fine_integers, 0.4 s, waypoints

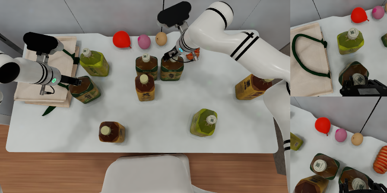R 487 -89 195, 25 12 -96, 42 -91 0, 53. L 388 282 202, 23 -7 -97, -27 -96 0, 30. Camera 155 -6 848, 25 4 -97, -1 -100 -4
48651,-8919,19536,-29809,-6533,-4199,5289,38840,28236,20169,30566,-4158,3738,2994

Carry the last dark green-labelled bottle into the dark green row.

47138,-13125,23442,-29842,-6552,-3904,5354,40058,22506,20591,30027,-6143,3861,55
